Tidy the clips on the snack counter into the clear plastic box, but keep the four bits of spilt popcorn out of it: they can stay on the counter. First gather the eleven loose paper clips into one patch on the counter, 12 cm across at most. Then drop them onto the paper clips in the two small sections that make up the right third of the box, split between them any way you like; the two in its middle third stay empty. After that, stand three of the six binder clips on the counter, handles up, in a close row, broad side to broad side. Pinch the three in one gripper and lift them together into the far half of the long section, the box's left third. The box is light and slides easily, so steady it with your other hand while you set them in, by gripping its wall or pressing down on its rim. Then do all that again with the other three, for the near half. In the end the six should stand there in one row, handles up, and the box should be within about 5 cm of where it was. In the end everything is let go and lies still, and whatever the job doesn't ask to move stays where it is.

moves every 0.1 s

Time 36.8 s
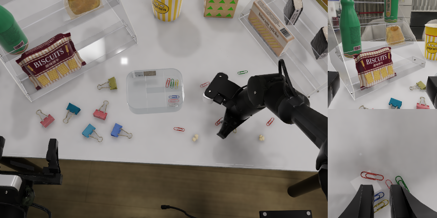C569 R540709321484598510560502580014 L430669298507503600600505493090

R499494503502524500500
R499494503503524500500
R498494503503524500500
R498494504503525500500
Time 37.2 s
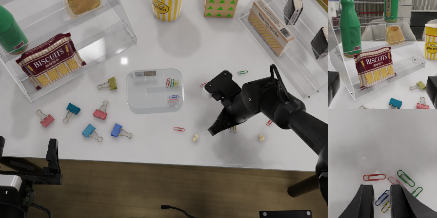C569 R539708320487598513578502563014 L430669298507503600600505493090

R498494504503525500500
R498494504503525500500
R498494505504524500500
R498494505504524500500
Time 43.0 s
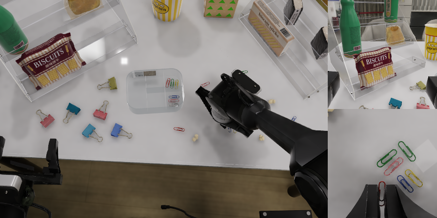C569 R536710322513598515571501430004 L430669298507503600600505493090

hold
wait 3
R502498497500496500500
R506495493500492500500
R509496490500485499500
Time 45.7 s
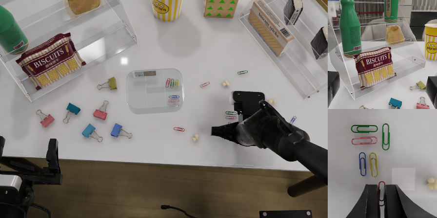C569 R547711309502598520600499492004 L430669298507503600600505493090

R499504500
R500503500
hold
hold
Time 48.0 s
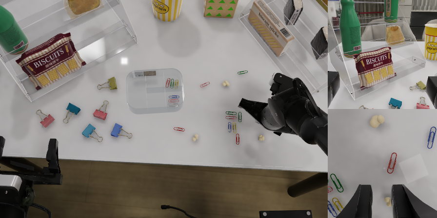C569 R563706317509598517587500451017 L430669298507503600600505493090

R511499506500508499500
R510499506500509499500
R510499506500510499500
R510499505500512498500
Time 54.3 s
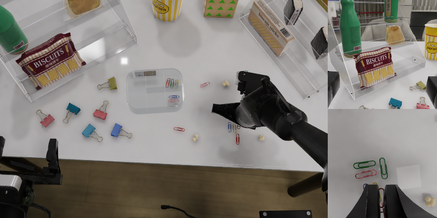C569 R547707319504598520598500480004 L430669298507503600600505493090

R480506498500486499500
R483506499501488500500
R488505501501493500500
R491506502501495501500
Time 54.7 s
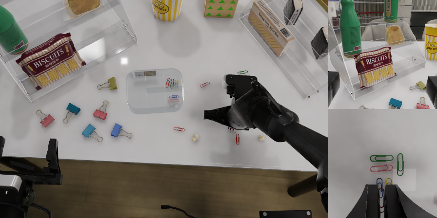C569 R542708318503598520600499491004 L430669298507503600600505493090

R492508502501496501500
R491509502501495501500
R490510501501495500500
R491510500500495500500
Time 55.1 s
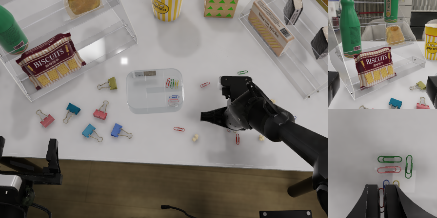C569 R540710318502598520600499496004 L430669298507503600600505493090

R494508500500496500500
R496505501
R497504501
R497503501
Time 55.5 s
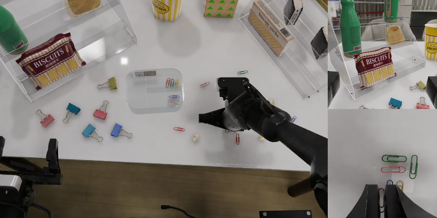C569 R540711318502598520600499498004 L430669298507503600600505493090

R498503501
R498503501
R498503501
R499502500
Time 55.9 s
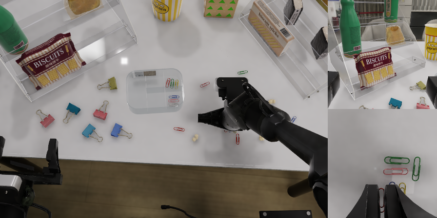C569 R539711319501598520600499498004 L430669298507503600600505493090

hold
hold
hold
R501501499500500500515
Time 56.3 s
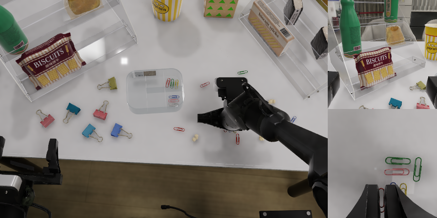C569 R539711319501598521600500498004 L430669298507503600600505493090

R501501500500500500515
R501500500500500500509
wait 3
R499494503500505500500
R498488505500509501500
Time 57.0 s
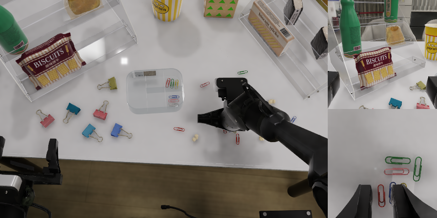C569 R539711319501598521600500497018 L430669298507503600600505493090

R496486511501517501500
R493486515501522502500
R490488521501525502500
R489491524500526501500
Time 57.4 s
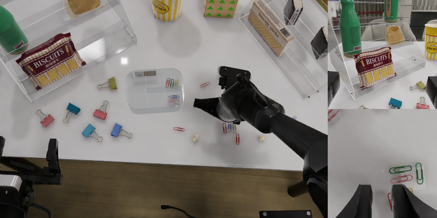C569 R537708323503598522598502478018 L430669298507503600600505493090

R488493528500526501500
R488494530500526501500
R488494530500526501500
R488494528500525501500
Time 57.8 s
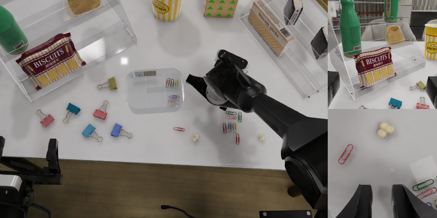C569 R532708335508598520586503449018 L430669298507503600600505493090

R492493519500519500500
R494493516501518500500
R495492515501517500500
R495491515501517500500
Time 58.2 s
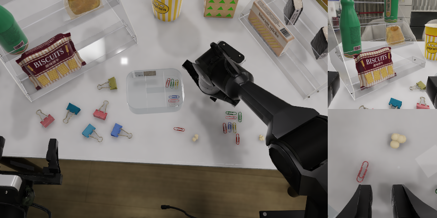C569 R529708341511598518574504433018 L430669298507503600600505493090

R496490512501516500500
R498490510501516500500
R498489508501515500500
R499489507501513500500
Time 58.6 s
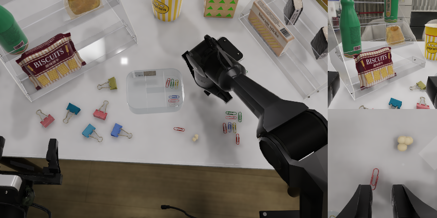C569 R527709345513598516563505422018 L430669298507503600600505493090

R499489506501514500500
R499489506501517500500
R499488506501517501500
R500488503501512500500
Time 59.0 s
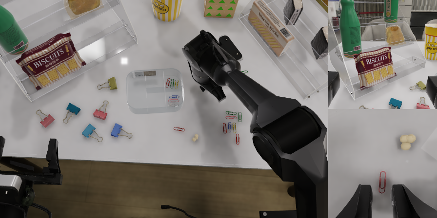C569 R526709347515598514550505413018 L430669298507503600600505493090

R501488500501507500500
R502488499501504499500
R502488499
R502487499
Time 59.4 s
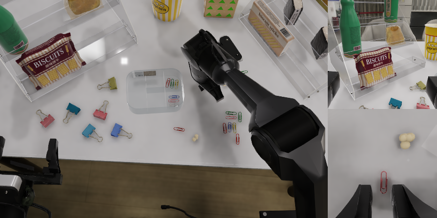C569 R526709348515598514547505412018 L430669298507503600600505493090

R502487499
R502488499
R502490500
R501493501
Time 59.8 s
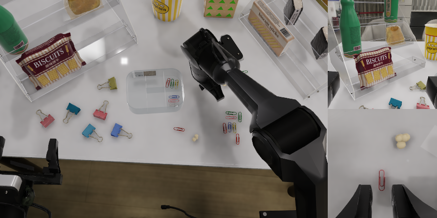C569 R527707347516598514546505411018 L430669298507503600600505493090

R501496501
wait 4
R503508502499499500500
R505513503
R506517504498499500500
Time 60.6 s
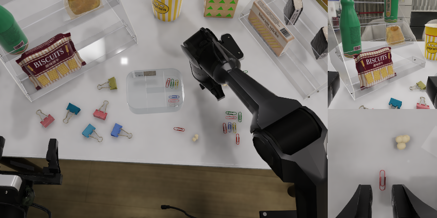C569 R527706347516598514546505411018 L430669298507503600600505493090

R505516503
R505517503497499499500
R504517502
R504516503
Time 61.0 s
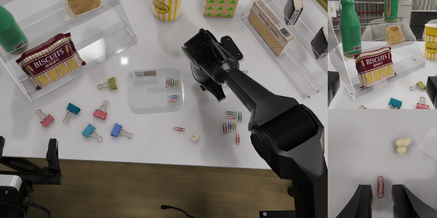C569 R528710347518598512546503411018 L430669298507503600600505493090

R503515504499499500500
R503515504
R503516502
R503513502
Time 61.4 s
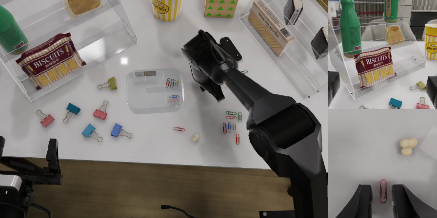C569 R527713348517598513547503412018 L430669298507503600600505493090

R504511501
R504509501
R504508501
R504508500
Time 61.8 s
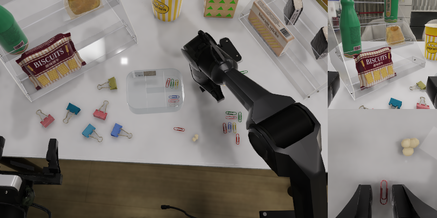C569 R528713348517598513547503412018 L430669298507503600600505493090

R504508501
R504506500
R502504500
R502504500
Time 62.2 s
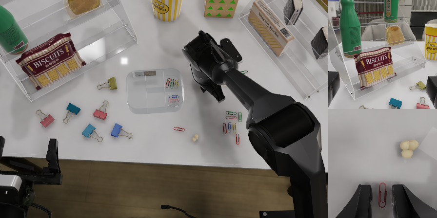C569 R528714348517598512547503412018 L430669298507503600600505493090

R502504500
R502504500
R502504500
R501503500
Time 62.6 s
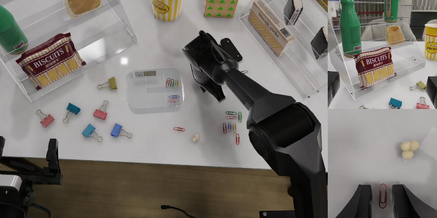C569 R528714349517598512547503412018 L430669298507503600600505493090

R501503499
R501503499
R501503499
R501503500
R501503499
R501503499
R501503499
R501503500
R501503500499500500495
R501503499499500500495
R501503499499500500495
R500503499499500500495
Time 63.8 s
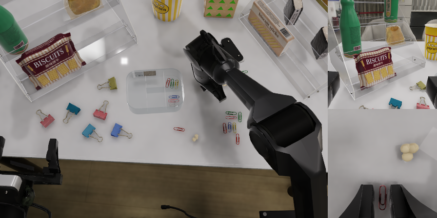C569 R529714349517598512547503412013 L430669298507503600600505493090

R499502499499500500495
R499502499499500500495
R498502499499500500495
R498502500500500500495
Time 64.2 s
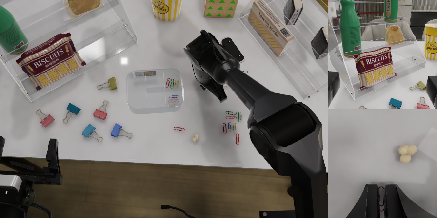C569 R529714348518598512548502412004 L430669298507503600600505493090

R497502500
R497502500
R497502500
R498490499500500501508
R498479499
R498480499
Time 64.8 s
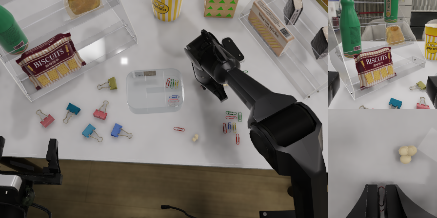C569 R529714349517598512548502412004 L430669298507503600600505493090

R497481500
R494482499
R493483499
R493483499
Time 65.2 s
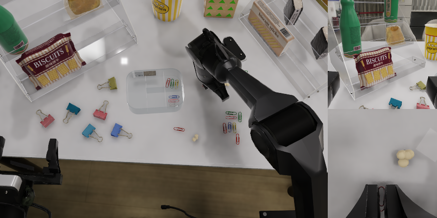C569 R530713349518598511548501412004 L430669298507503600600505493090

R493483499
R493485499
R495489500
R497494500
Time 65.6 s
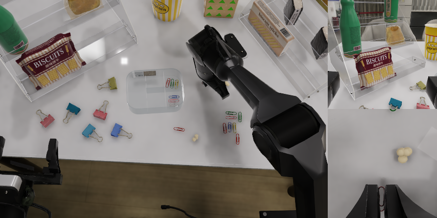C569 R530710349517598511547502412004 L430669298507503600600505493090

R497498499
R498500499
hold
hold
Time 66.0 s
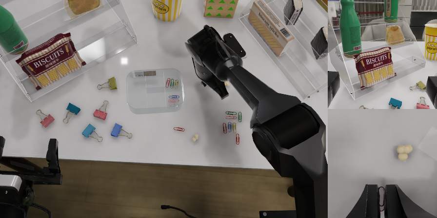C569 R529709349517598512547502412004 L430669298507503600600505493090

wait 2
R503498495500497499500
R506496491500493499500
R509496485500486499500
R511499483500481499500
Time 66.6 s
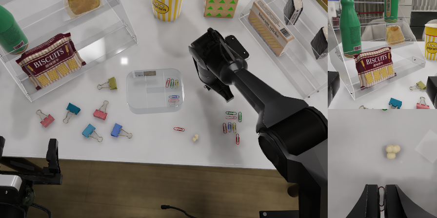C569 R531707344516598512555501416004 L430669298507503600600505493090

R514502480501478499500
R517504477501477499500
R518505474501476499500
R520505473501476498500
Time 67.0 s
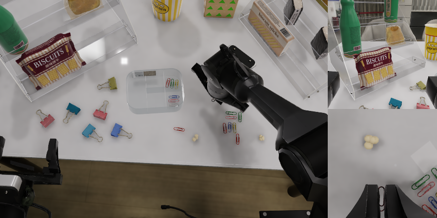C569 R535707335512598515574501433004 L430669298507503600600505493090

R521506473501476498500
R522507473501477498500
R522508473501477498500
R521508473500477499500
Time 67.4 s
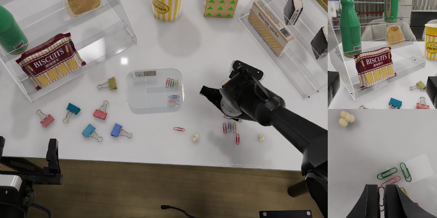C569 R540706325509598518588501452004 L430669298507503600600505493090

R520509474500477499500
R517511477500479499500
R512512482500484499500
R509512486499486500500
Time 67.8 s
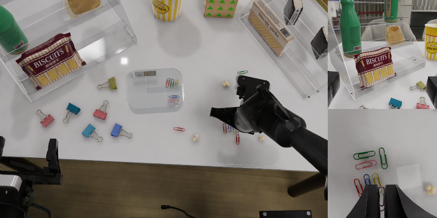C569 R547706316506598521597499477004 L430669298507503600600505493090

R507513488499487500500
R506513490499488500500
R504513492499491500500
R503514495498494501500
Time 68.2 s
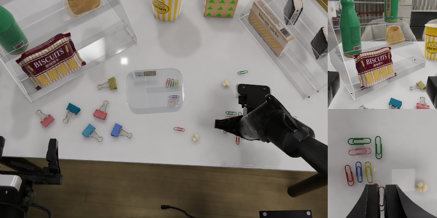C569 R549707312504598522600499490004 L430669298507503600600505493090

R503515496498496501500
R503516496498497501500
R502517496499498501500
R502516497
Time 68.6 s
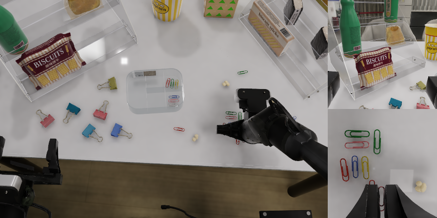C569 R549709310502598521600499495004 L430669298507503600600505493090

R501514499
R501511500
R500510501
R500510501
R500510501
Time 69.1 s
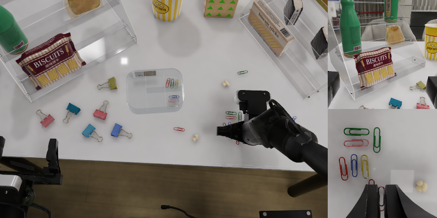C569 R550710310502598522600499495004 L430669298507503600600505493090

R500510501
R501510500
R501508499
R500504499
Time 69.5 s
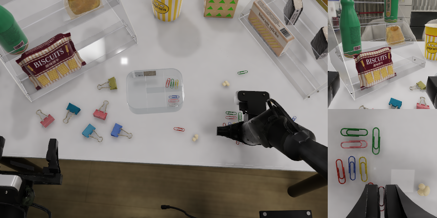C569 R550712310502598521600500495004 L430669298507503600600505493090

hold
hold
hold
R500500500500500500515
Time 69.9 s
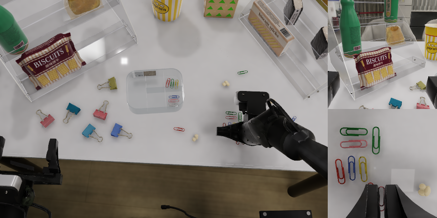C569 R550712310501598521600500495006 L430669298507503600600505493090

R500500500500499500515
R500500500500499500509
hold
hold
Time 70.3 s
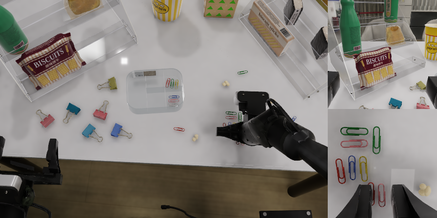C569 R550712310501598521600500495017 L430669298507503600600505493090

hold
R501491500503501501500
R502482501506502502500
R512473505510508503500
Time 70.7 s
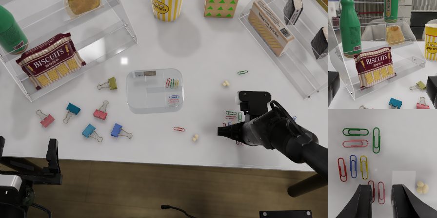C569 R550709310500597524600501494017 L430669298507503600600505493090

R523469508511513503500
R535478511508518501500
R541488513505520499500
R533496510502515498500
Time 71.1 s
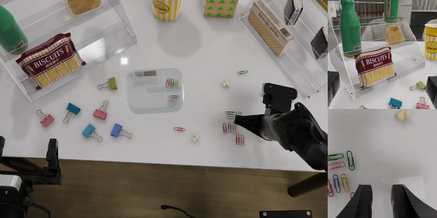C569 R558703313503595532597505477017 L430669298507503600600505493090

R533500511500515498500
R535503512499516498500
R531503512499514498500
R529502512500513497500
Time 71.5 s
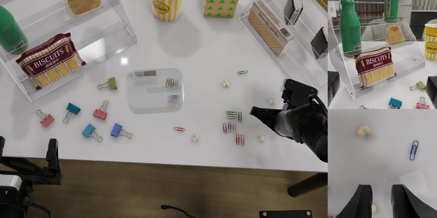C569 R570705316510595529591503459017 L430669298507503600600505493090

R526501512500511497500
R524501511500511498500
R521500510500509498500
R517499508500507498500
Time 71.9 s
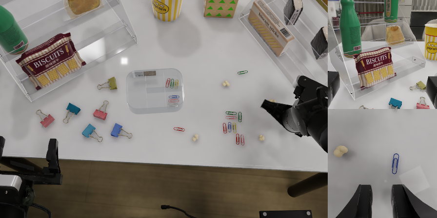C569 R576706318514595527586502449017 L430669298507503600600505493090

R514499507500505498500
R512498506500505498500
R512498506500505498500
R512498506501505497500
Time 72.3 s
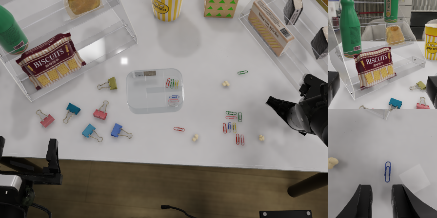C569 R580707319516595526583501444017 L430669298507503600600505493090

R512498506501505497500
R511497506501504497500
R508497505501503498500
R505496504
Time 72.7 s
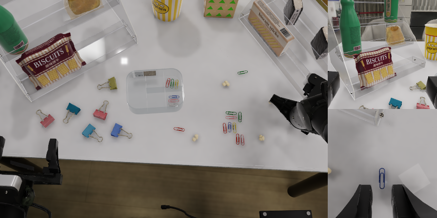C569 R582707320518595525580500440017 L430669298507503600600505493090

R504496503
R503496503
R503496503
R503496503
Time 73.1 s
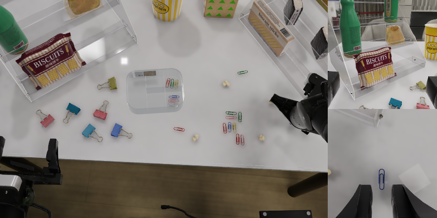C569 R582707320519595525580500440017 L430669298507503600600505493090

R503496503
R502497501
R501499500
hold
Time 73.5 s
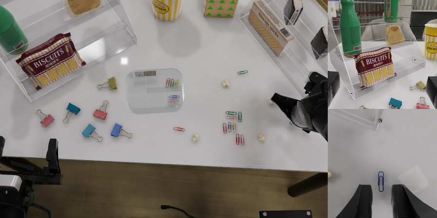C569 R583707320520595525580499440017 L430669298507503600600505493090

hold
hold
R502506504
R504513508500499502500
R504517509
